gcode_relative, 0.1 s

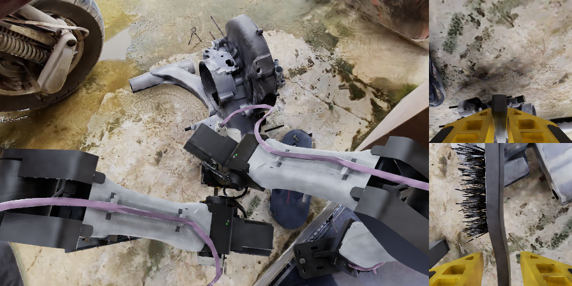R 141 32 186, 13 23 -97, 7 -97 -22, 30. L 56 27 186, 34 2 -94, -7 100 0, 9. Camera -35 12 899, 33 5 -94, 11 -99 -1

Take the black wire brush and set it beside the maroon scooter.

T1 G91 G1 X1.1 Y-2.5 Z6.7 A0.0 B-0.1 C-0.2 S30.3
T2 G91 G1 X0.0 Y0.0 Z0.0 A0.0 B0.0 C0.0 S0.0
